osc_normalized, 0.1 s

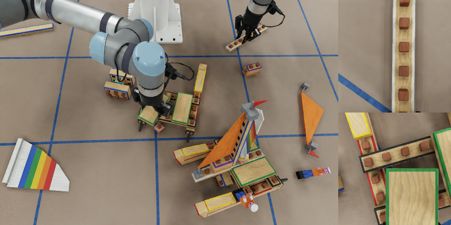R 522 -19 97, -1 -1 -100, 51 86 -1, 64. L 128 413 31, -1 0 -100, 84 55 -1, 35. Camera 851 -9 816, -41 6 -91, 5 100 5

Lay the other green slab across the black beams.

[-0.021, 0.011, -0.032, 0.000, 0.001, 0.044, 0.47, 0.000, 0.000, 0.000, 0.000, 0.000, 0.000, 0.19]
